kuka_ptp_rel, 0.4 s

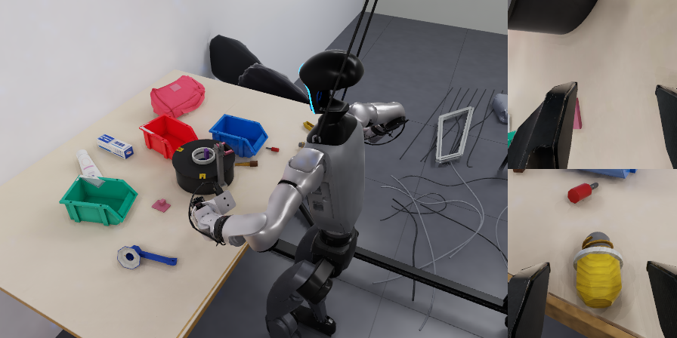R joints 37 -65 10 18 72 -52 54, 147 -289 43, 82 52 -25, 54 -84 0, 50. L joints -11 79 -22 1 9 -31 -13, 272 200 55, 59 -57 -57, -60 15 -78, 41. Camera -285 827 881, 40 -66 -64, -85 -52 0

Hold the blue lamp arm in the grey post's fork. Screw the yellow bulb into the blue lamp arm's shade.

R: PTP_REL {A1 -0.47, A2 -0.02, A3 0.15, A4 0.23, A5 0.35, A6 0.16, A7 0.74}
R: GRIP(49.0)
L: PTP_REL {A1 -6.74, A2 4.50, A3 -2.15, A4 0.02, A5 14.51, A6 0.76, A7 -6.97}
L: GRIP(41.9)
